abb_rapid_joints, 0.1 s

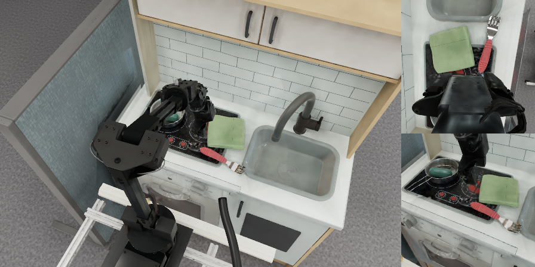R joints 5 -2 32 -11 52 95, 286 -5 169, 17 -14 -97, -98 -10 -16, 51. Camera -183 -186 859, 52 21 -82, 38 -92 0
MoveAbsJ [4.7,-2.4,31.8,-11.3,52.1,94.9], vmax, fine, tool0;
g_MoveTo 50.6;

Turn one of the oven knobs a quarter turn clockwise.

MoveAbsJ [3.4,-3.8,33.4,-8.6,50.0,90.4], vmax, fine, tool0;
